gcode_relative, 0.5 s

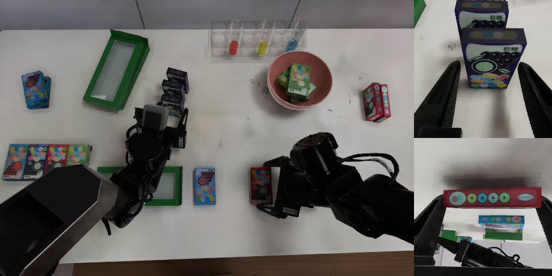R 262 -117 24, 18 47 -86, -97 23 -7, 87. L 437 91 44, 92 -24 -31, -25 -97 -1, 60. Camera 183 14 622, 30 -1 -95, -2 -100 0

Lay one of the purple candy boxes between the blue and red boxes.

T1 G91 G1 X-0.3 Y0.2 Z-0.2 A0.0 B0.0 C0.0 S81.6
T2 G91 G1 X1.6 Y-0.7 Z-2.4 A-0.1 B-0.1 C-0.2 S41.6
